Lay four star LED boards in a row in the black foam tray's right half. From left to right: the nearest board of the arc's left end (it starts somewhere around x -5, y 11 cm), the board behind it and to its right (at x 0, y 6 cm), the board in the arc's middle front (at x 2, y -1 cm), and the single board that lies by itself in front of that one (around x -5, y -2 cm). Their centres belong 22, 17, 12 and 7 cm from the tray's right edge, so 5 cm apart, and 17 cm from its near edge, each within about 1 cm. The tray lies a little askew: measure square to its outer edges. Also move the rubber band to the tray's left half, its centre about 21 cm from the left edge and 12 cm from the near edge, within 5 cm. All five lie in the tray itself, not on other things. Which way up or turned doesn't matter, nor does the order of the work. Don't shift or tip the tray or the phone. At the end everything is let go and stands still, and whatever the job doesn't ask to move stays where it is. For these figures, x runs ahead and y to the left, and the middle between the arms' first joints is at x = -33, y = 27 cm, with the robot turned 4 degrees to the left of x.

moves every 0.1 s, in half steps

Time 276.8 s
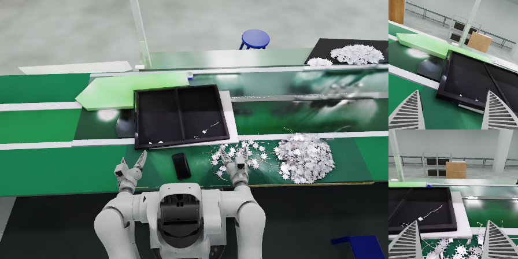C558 R548777396499535594600497502119e535741228 L417786382494540591592468520119e442738222

R506512490488492496460
R509526480476484495460
R509532472472482495460
R511538468474480493468
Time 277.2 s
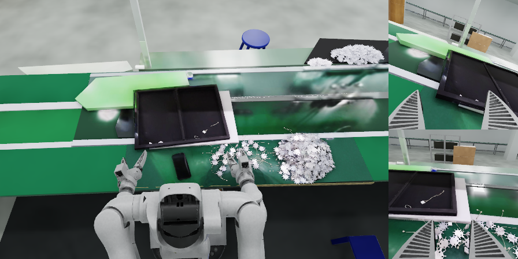C558 R551785391492550586599493513056e542748232 L417786382494540591592468520119e442738222

R511540468474480493478
R511540470472480495500
R509534472474480495500
R509532474474480493500e614534564
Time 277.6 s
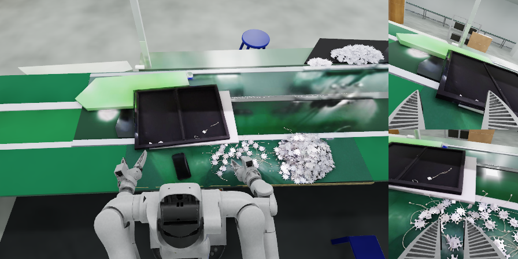C558 R553795383484567572596493528042e559757242 L417786382494540591592468520119e442738222

R511534474472480493500e625520574
R515534475472480491500
R513530480472480493500
R511528482472480493500
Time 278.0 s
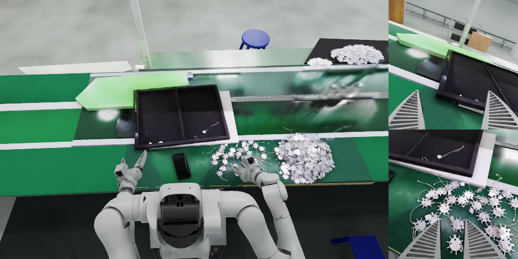C558 R554802377477580556591497542042e583756256 L417786382494540591592468520119e442738222

R521532483476484489500e624416556
R519532483480488491500e583432541
R512522490488492494500
R506516494496496498500
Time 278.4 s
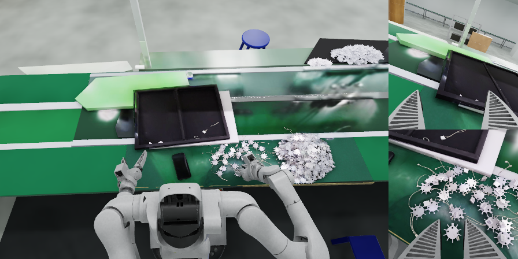C558 R557807374478587545587498548042e599745263 L417786382494540591592468520119e442738222

R502516494
R502516492e515460479
R502514492e519454483
R502512492
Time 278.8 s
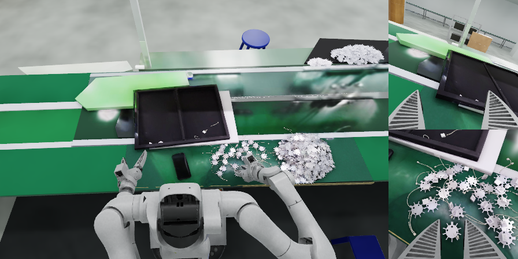C558 R557810374477587545587498549042e601739260 L417786382494540591592468520119e442738222

R502512492
R502512496e514466494
R502514496e516460493
R500510494
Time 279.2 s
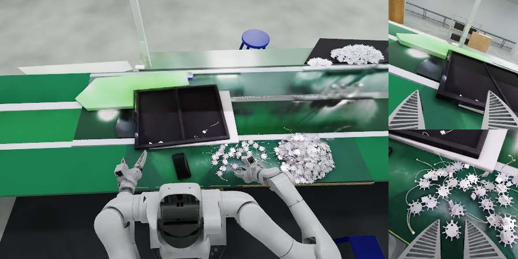C558 R558812373477587544587498549042e603734258 L417786382494540591592468520119e442738222

R500504496
hold
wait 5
R500514500
R498526502
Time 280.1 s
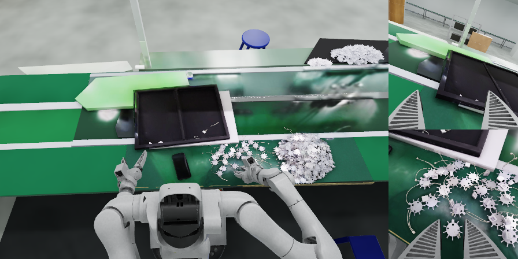C558 R557813373477587544587499549042e603733258 L417786382494540591592468520119e442738222

R500526502
R502520502e508486502
R502520500e508484502
R500520496
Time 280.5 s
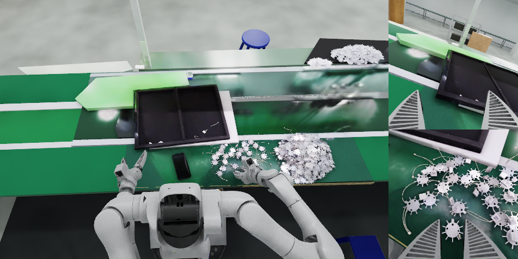C558 R557817374477587544587499549042e603731258 L417786382494540591592468520119e442738222

R502516498
R502510500
R502510500
R502512500
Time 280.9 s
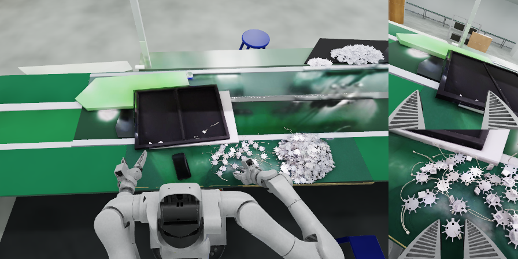C558 R557819373477587544587499549042e603731258 L417786382494540591592468520119e442738222

R502514500
R502510500
R502506500
R502504498
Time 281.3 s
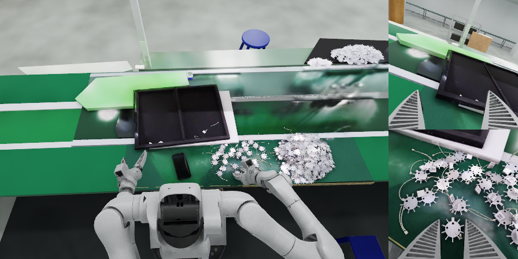C558 R557821373477587544587499549042e603731258 L417786382494540591592468520119e442738222

hold
hold
hold
hold
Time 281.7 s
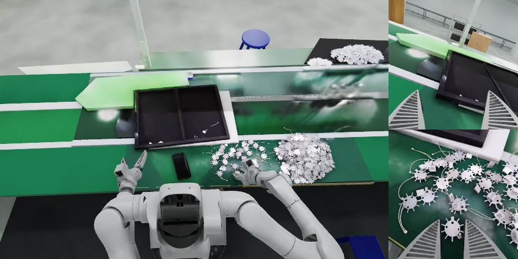C558 R557821373477587544587498549042e603731258 L417786382494540591592468520119e442738222

hold
hold
R500500500500500500476
R498500500500500500476
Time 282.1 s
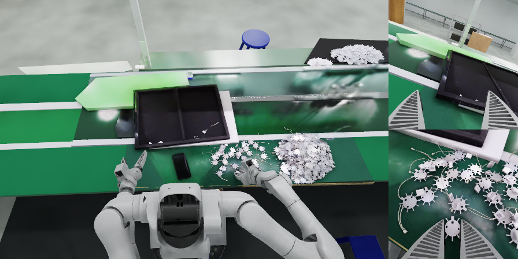C558 R557821373477587544587498549026e603731258 L417786382494540591592468520119e442738222

R498500500500500500491
R500498502500500500494
R500498500500500500494
R500498500500500500494
R500500500500500500504
R500500500
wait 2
R500476502
R498454504
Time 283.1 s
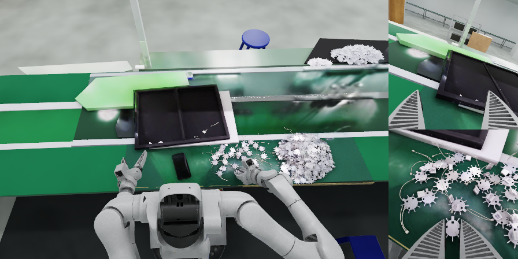C558 R557818373477587544587498549025e604731259 L417786382494540591592468520119e442738222

R493430518
R489414534
R486434557502496498500e541478587
R484460569502494498500e543458593
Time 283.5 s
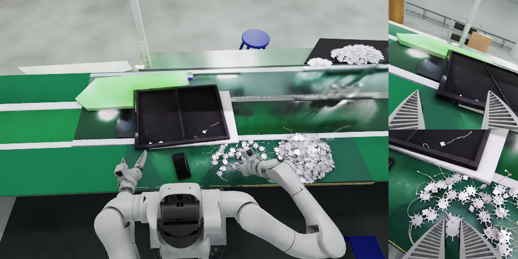C558 R554804381476587544587499550025e609730271 L417786382494540591592468520119e442738222

R480476567500492498500
R489486540
R488490548502496500500
R480494563500496502500
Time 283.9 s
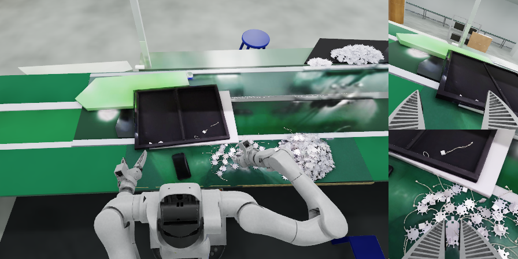C558 R551802391475587542585499553025e613725284 L417786382494540591592468520119e442738222

R476494575502494500500e511464582
R486494549e506474552
R483500543500494500500
R480500559498494500500
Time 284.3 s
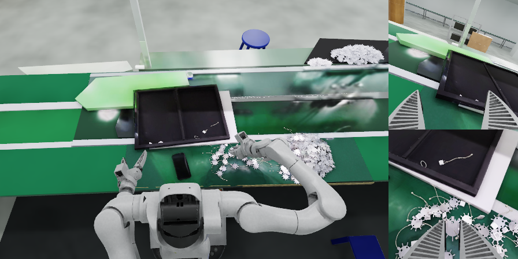C558 R548801402474587542583498556025e614721297 L417786382494540591592468520119e442738222

R476494573500494500500
R482494547
R482486553502494502500
R478484571502494502500
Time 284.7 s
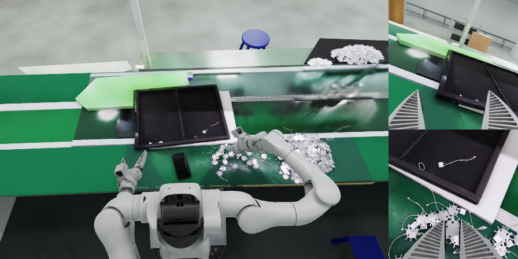C558 R545804407473588538581500558025e613720306 L417786382494540591592468520119e442738222

R474464607508492502500e487540604
R477452605510494500500e483542597
R470450621510492500500e470560617
R461446639510488500500e455568636
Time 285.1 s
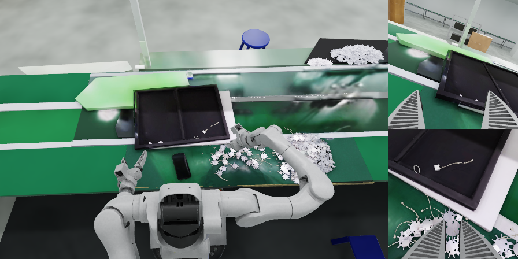C558 R544806413472589537581500559025e612727315 L417786382494540591592468520119e442738222

R449444650510486502500e443562650
R446442626510486502500e452536626
R451442598510488500500e465510597
R459446595510490500500e465500587
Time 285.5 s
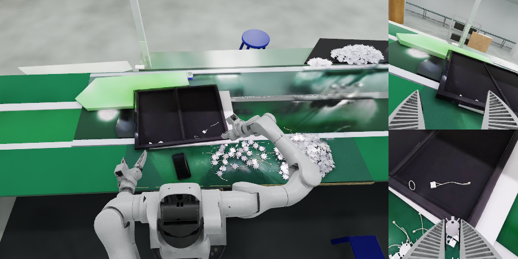C558 R538803428470588537577499564025e605734331 L417786382494540591592468520119e442738222

R473456595508492502500
R475474581504494502500
R472478575502494502500
R472482575502492502500
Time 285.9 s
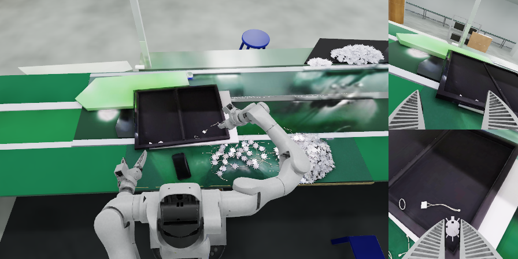C558 R534800443468588536573498568025e598734344 L417786382494540591592468520119e442738222

R478480567502494502500e478474549
R476482569504494502500e476472547
R477478581504492502500
R480482559504494502500
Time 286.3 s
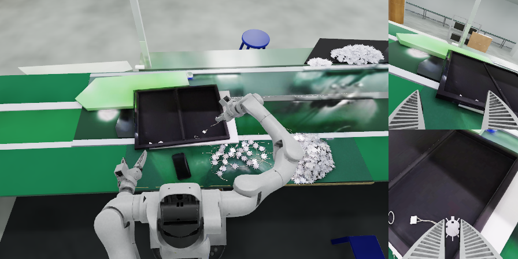C558 R530799455466588535570498572025e592730354 L417786382494540591592468520119e442738222

R480494553504494502500
R482518555502492500500
R480528549500494502500
R483532539
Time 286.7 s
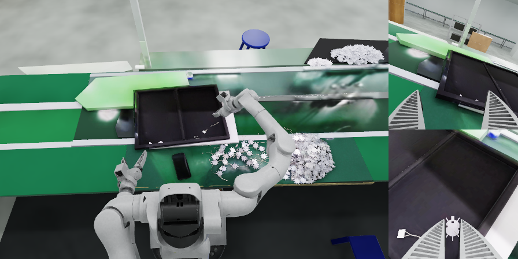C558 R527803463465587534567498574025e586730359 L417786382494540591592468520119e442738222

R491524520
R494524510
R498530508
R500534504
